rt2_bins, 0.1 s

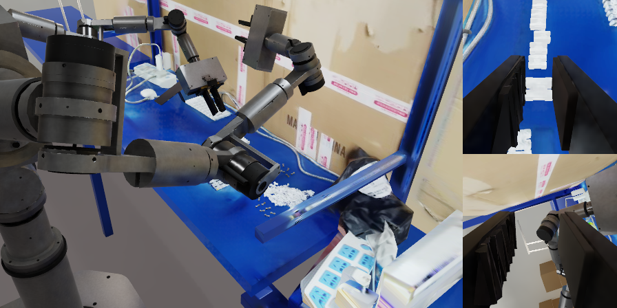R 579 19 329, 22 97 -13, -32 -5 -95, 31. L 563 125 59, 2 -71 -70, -100 -3 -1, 19. Camera -76 -838 647, 49 68 -55, 81 -58 0

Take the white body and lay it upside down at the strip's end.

0 128 128 128 128 128 128 149 128 130 122 133 129 127 206
